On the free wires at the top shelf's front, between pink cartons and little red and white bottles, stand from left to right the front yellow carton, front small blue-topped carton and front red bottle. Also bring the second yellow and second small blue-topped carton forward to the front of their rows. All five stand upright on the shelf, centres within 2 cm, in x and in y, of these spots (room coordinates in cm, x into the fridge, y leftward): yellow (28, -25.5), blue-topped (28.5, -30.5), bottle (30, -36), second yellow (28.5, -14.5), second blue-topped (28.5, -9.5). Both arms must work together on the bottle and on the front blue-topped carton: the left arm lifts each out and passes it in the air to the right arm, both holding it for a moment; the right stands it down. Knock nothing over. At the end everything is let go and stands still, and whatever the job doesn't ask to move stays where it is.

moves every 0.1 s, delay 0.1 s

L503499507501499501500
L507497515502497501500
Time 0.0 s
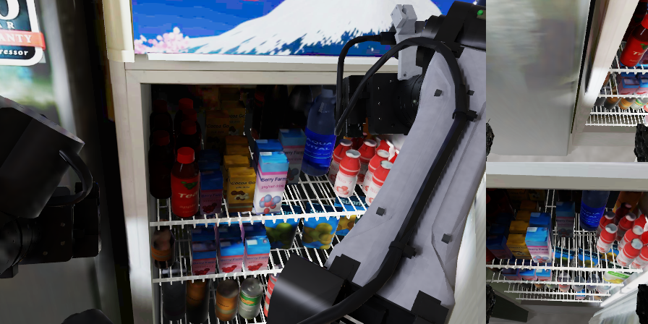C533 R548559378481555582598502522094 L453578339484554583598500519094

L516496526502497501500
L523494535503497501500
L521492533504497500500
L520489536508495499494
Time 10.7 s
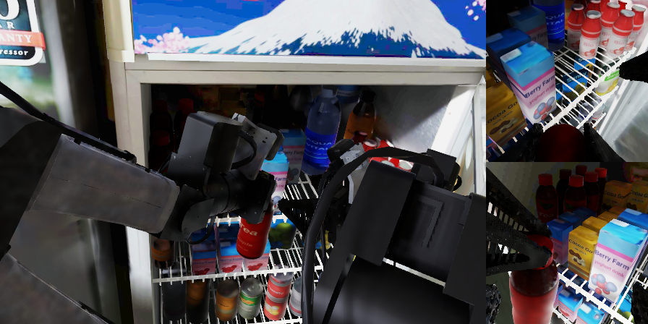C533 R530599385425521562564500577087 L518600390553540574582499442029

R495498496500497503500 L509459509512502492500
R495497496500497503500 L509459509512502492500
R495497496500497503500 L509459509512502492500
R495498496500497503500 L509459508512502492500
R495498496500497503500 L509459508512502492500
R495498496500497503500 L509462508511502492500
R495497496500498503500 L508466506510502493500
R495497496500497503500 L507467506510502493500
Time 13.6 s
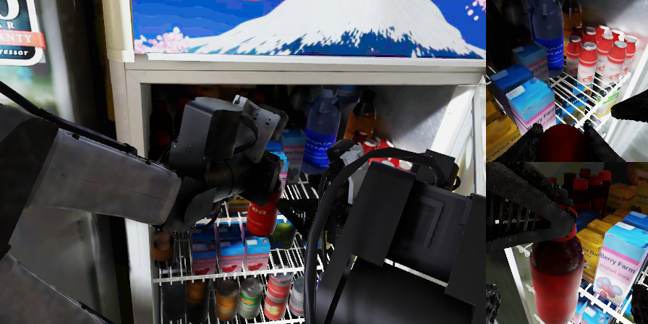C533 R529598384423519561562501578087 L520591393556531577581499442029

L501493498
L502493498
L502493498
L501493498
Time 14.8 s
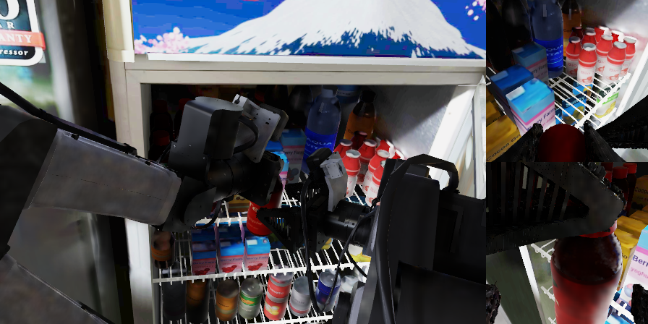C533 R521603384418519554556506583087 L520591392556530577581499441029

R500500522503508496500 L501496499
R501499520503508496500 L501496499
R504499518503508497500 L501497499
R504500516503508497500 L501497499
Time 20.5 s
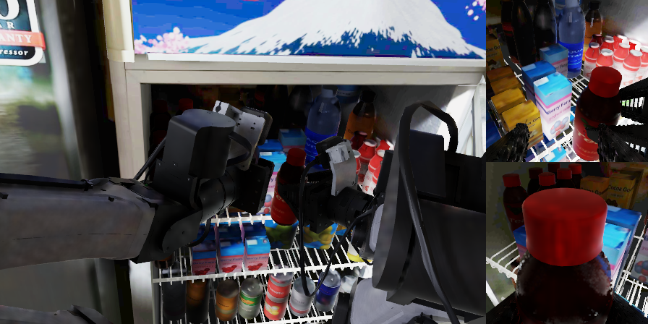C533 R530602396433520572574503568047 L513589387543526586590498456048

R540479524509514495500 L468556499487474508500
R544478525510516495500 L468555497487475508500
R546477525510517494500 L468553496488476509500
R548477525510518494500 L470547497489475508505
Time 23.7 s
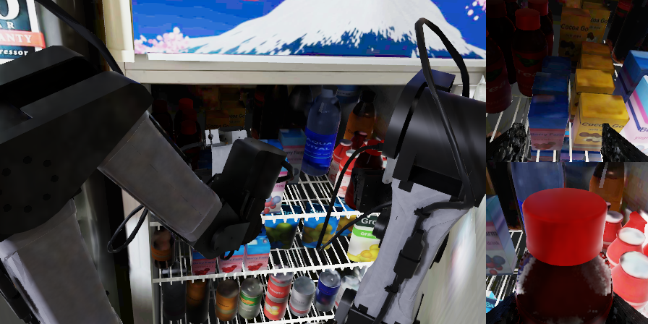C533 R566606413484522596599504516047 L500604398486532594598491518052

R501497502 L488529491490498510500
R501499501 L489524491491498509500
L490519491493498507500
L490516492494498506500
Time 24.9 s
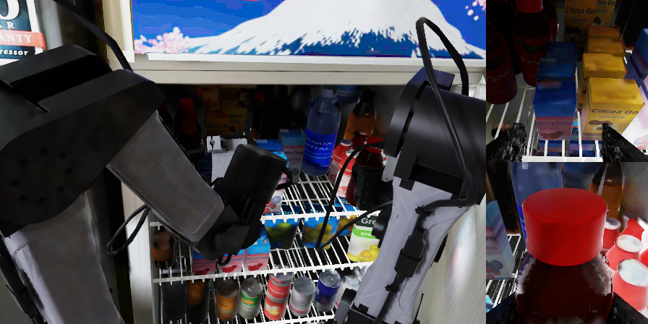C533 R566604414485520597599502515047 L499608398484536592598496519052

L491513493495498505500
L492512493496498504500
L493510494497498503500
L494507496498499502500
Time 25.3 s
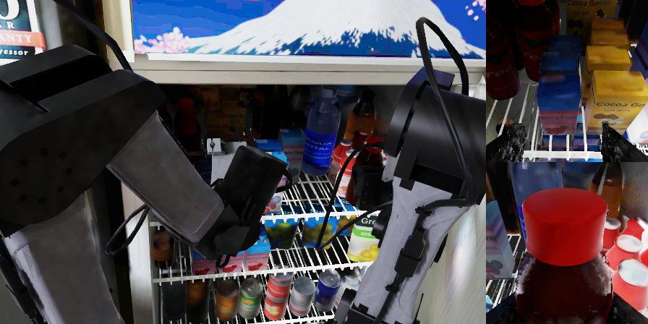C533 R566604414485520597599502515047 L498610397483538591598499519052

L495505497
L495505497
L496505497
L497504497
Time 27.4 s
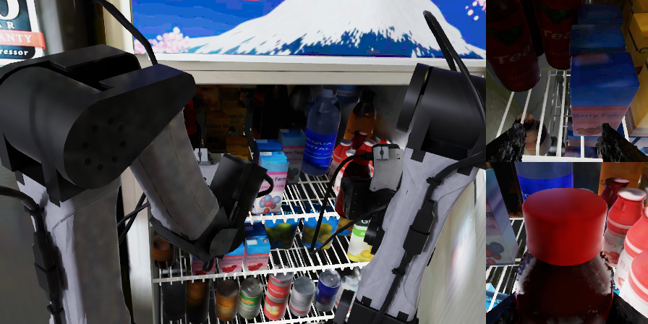C533 R563613417482524595598504517047 L490619401476543587597507523052

R506498509504502499500 L516486528507506494500
R506500507503502500500 L515487522507506495500
R504508504498502502500 L514486517506505495500
R503515501494502504500 L514486515506505495500
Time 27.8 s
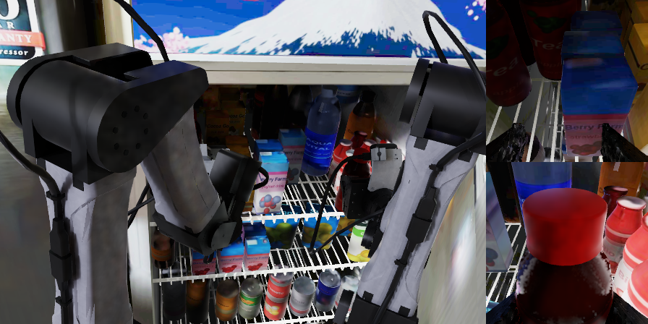C533 R563613418483521596598501517047 L491620406478542588597506522052

R503515500493502504516 L513485514505504495494
R503515500493502504516 L513485514505504495494
R503515500493502504511 L513486513505504496489
R503515500493502504500 L511487512505503496489
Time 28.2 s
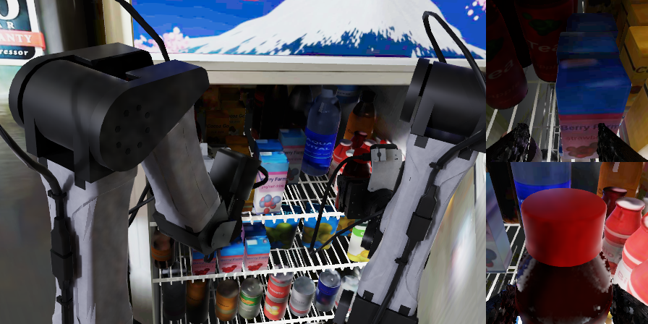C533 R563613418483520596599501517061 L491620407479542588598505521045

R503515500493502504500 L511487512505503496489
R503515500493502504500 L511487512505503496489
R502514500494502504500 L511487512505503496489
R501511500495501503500 L511487512505503496489
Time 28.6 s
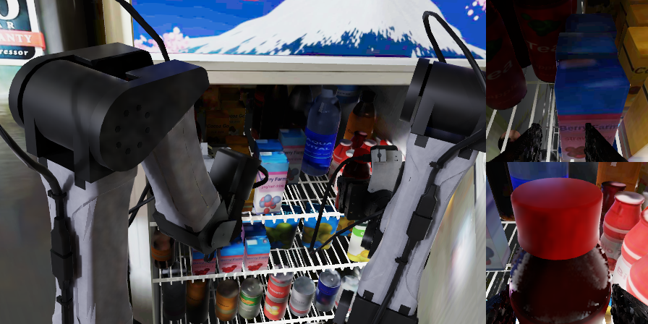C533 R564615419484522596599502516062 L491620407479542588598505521029

R500507499496500502500 L511487512505503496489
R500504500 L509488510505503497489
R500503500 L507490507504502497490
L504494504503501498492
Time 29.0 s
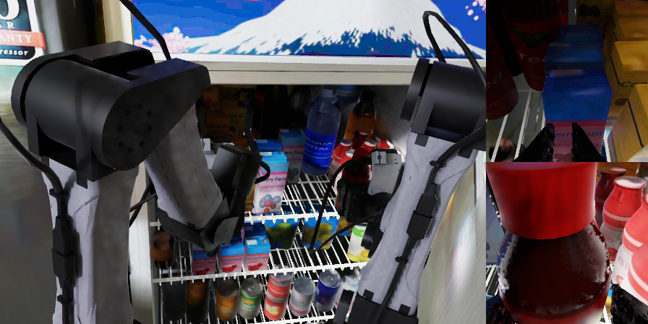C533 R564617418484525596599505515062 L493618409482540590598502519013

L503496503502501499494
L502497502501500499495
L501498501
L501499501
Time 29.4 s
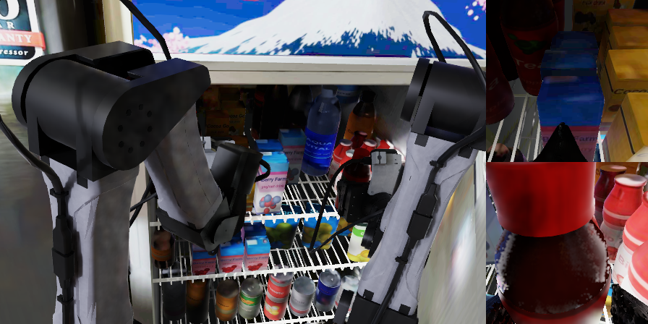C533 R564617418484526595599505515062 L494617410483539590598501518000

hold
hold
R499499492500499501500 L500496499
R497500484498498502500 L499492498499500500500
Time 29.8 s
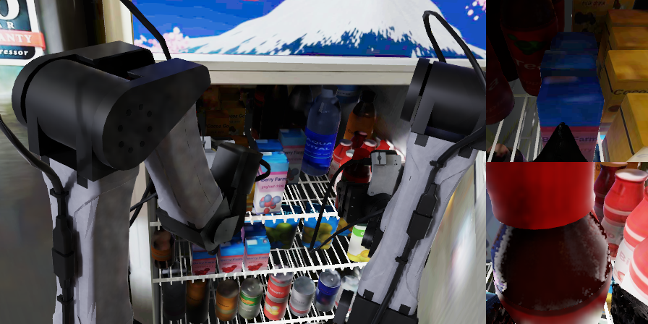C533 R564618418484527595599506515062 L494617410483539591598501518000

R497492478500498501500 L498488496
R498487474502498500500 L498484495
R497490479502497499500 L498485495
R496494481501497499500 L498489496
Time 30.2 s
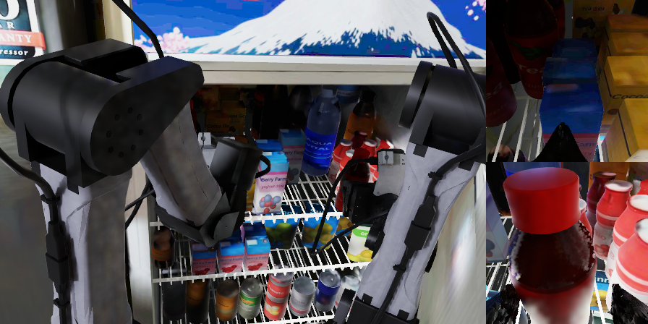C533 R566614414486524596599505514062 L494614409483539591598501518000

R495496482500497499500 L498493496
R496496482500497499500 L498494496
R496496484501497499500 L498493496
R495500486500497500500 L499492496
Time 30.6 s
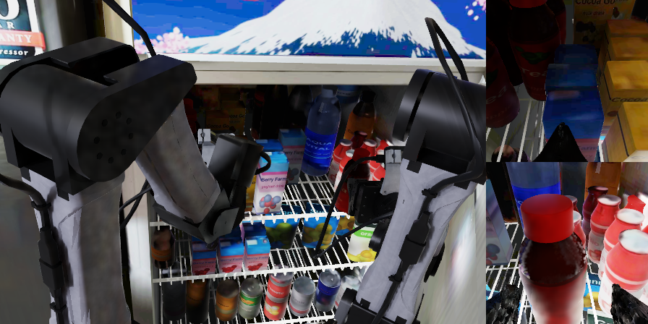C533 R567610411486521597599504513062 L493613409483539590598502518000

R494502487499497500500 L499493497
R495499489500497499500 L499494497
R496497490501497498500 L499494497
R496499490501497498500 L499494498
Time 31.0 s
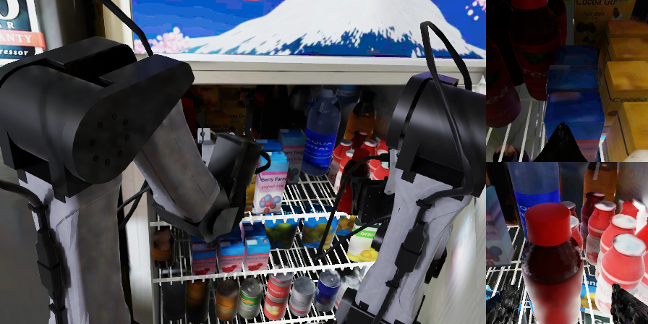C533 R567608409486520597599503513062 L493613409483540590598502518000

R495502491 L499494498
R494504492 L500494497
R494505492 L500494498
R494505492 L499494498
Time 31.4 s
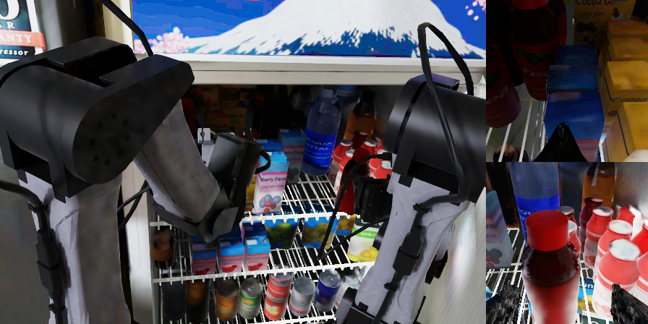C533 R568606409486519597599502514062 L493613409483540590598502518000

R494505492 L499494498
R494505493 L499494497
R494504493 L499494497
R496503495 L499494498
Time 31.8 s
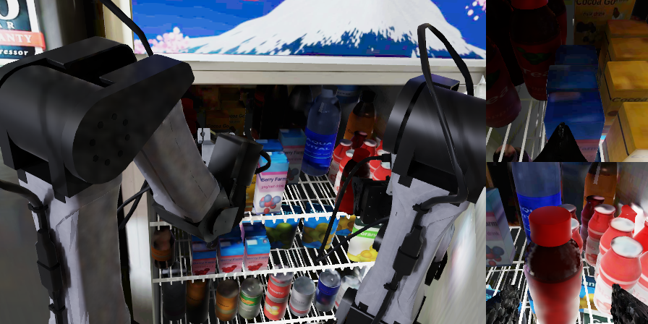C533 R567607408485519597599502515062 L493613409483540590598502518000

R497502496 L499494498
R497502496 L499494498
R497502496 L499494498
R497502496 L500494498
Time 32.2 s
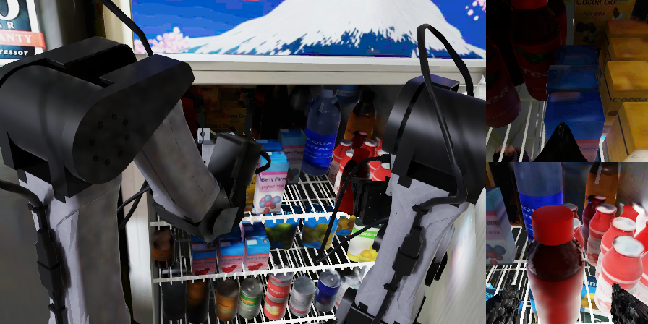C533 R567607408485519597599502515062 L493613409483540590598502518000

R497502496 L500494498
R497502496 L500497499
R497502496
R498502498
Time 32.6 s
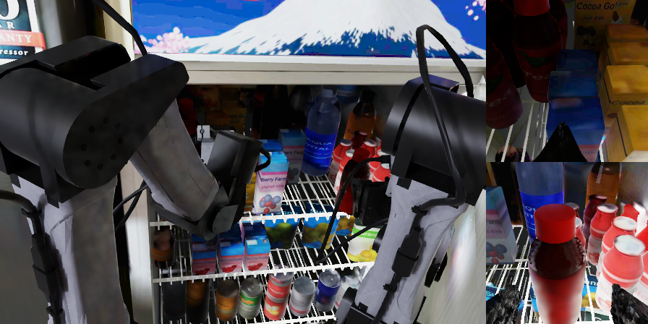C533 R567607408485519597599502515062 L493612408483539590598502518000

R499501499
hold
hold
L499502495500502499508
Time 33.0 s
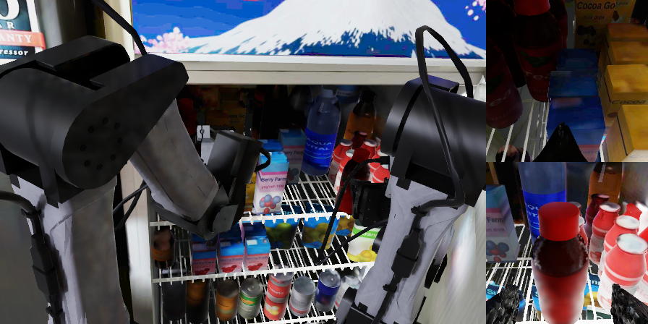C533 R566607407484520597599501516062 L493612408483540590598502518000

L499504492500504499508
L498507490500505500508
L498509487500508500522
L500507487500511501521
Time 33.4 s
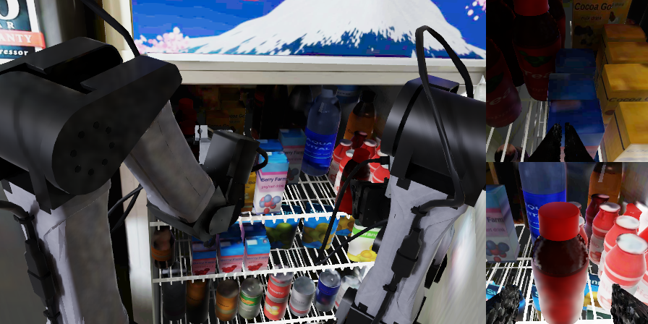C533 R566607407484520597599501516062 L493612407486540591599500515011

L501503490501510501511
L504500492502513501524
L505501491501515501523
L505503491501513501522
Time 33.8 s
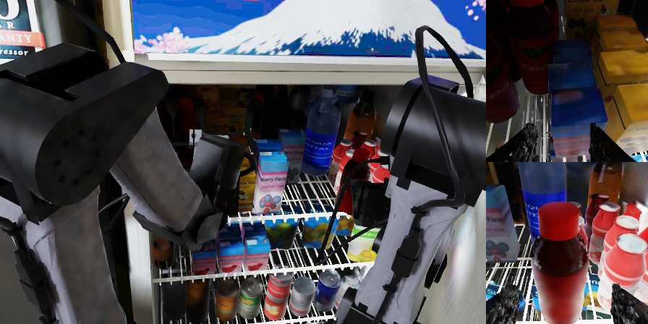C533 R566607407484520597599501516062 L493612405494541591600500507043

L506501493501512501511
L507502496502509501506
L504503496501506501500
L502503495501504501500
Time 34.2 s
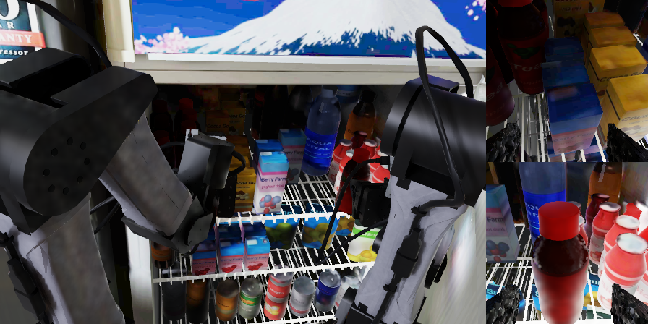C533 R566607407484520597599501516062 L493612404501540591600500499059

L501504495501503501500
L500503495
L500503495
L499503496
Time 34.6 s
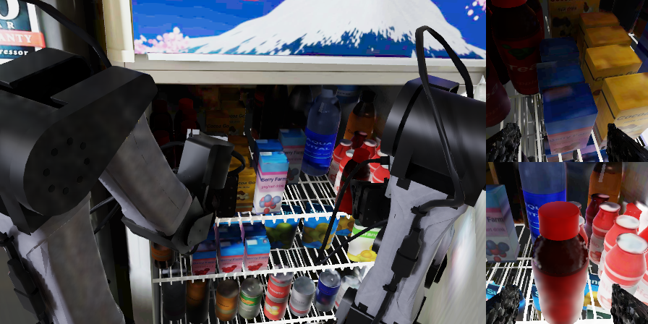C533 R566607407484520597599501516062 L494612404503541591600499497059

L499503496
L499503495
L499503495
L499503495
L499503495
L499503495
L500502497
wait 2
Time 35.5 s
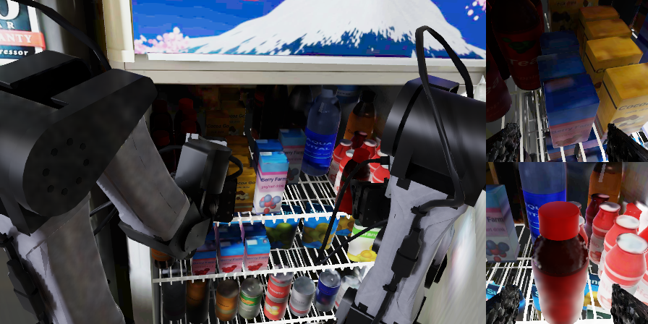C533 R566607407484520597599501516062 L494613403503540591600500496059

hold
hold
hold
L500502499
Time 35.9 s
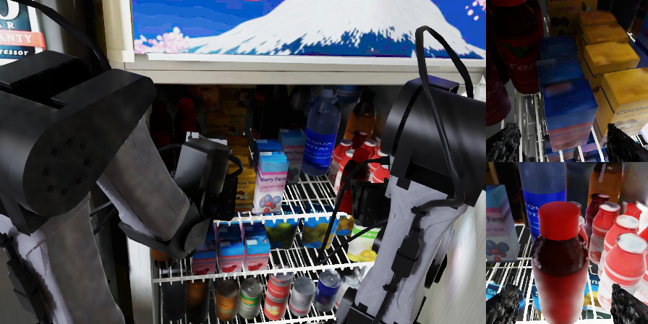C533 R566607407484520597599501516062 L494612403504539592600500496059

L500502499
L501502503
L503501507
L505502512501500500500
L506502517
L506503521
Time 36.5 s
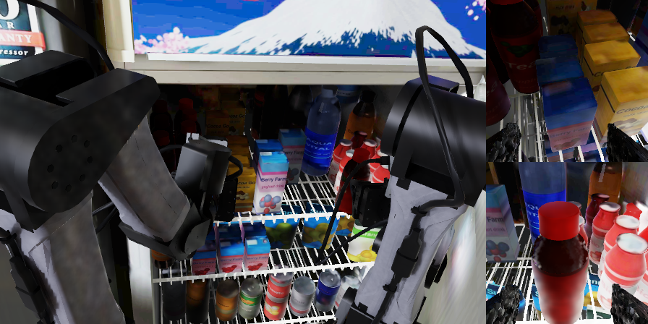C533 R566607407484520597599501516062 L494613404504540592600501496059

L505499523
L505499523
L505501521
L505501519
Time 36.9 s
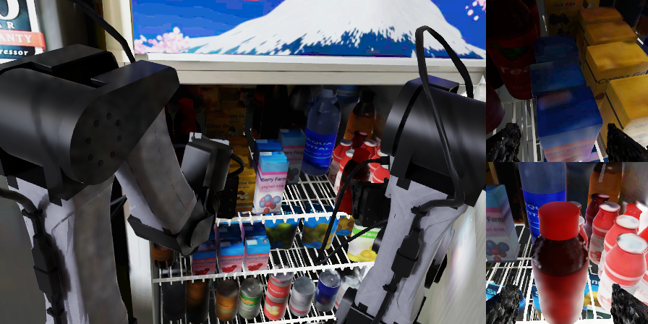C533 R566607407484520597599501516062 L494615408503540592600501496059

L505500516
L504499512
L504498510
L503499509501500499494
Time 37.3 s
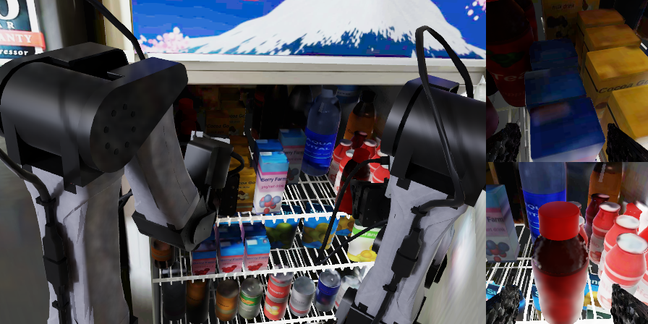C533 R566607407484520597599501516062 L495616411504539592600500496059

L503500508501500499494
L503500508501500500489
L503500508500500500489
L503500507500500500489
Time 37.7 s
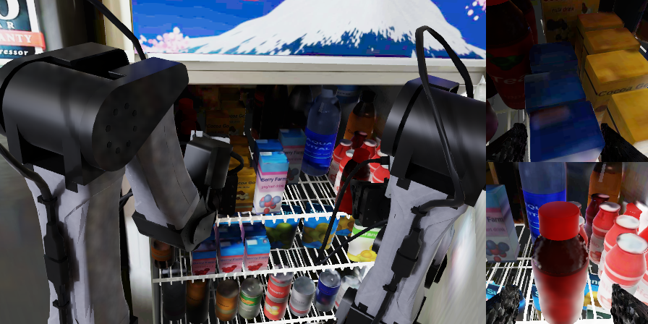C533 R566607407484520597599501516062 L495615411504538592600500496048

L503501507500500500489
L503501507500500500489
L502501507500500500489
L502500507500500500489
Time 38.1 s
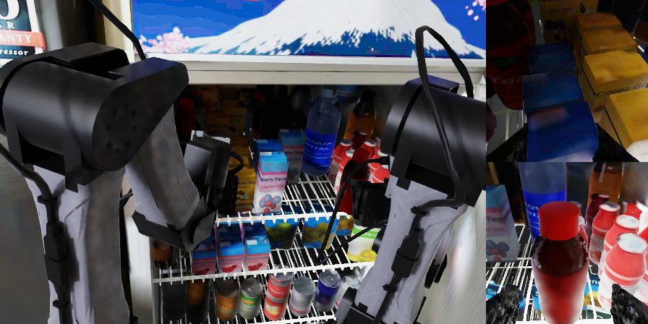C533 R566607407484520597599501516062 L495615411505538592600500495039

L502501507500499500494
L502501507500499500494
L500498504499499500494
L499496501499499500504
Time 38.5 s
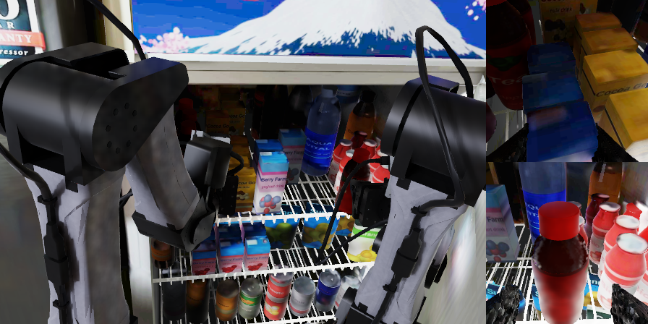C533 R566607407484520597599501516062 L495615411505538592600500495039

L498492499
L497488496
L497486496
L497488496499499500500
L497495497
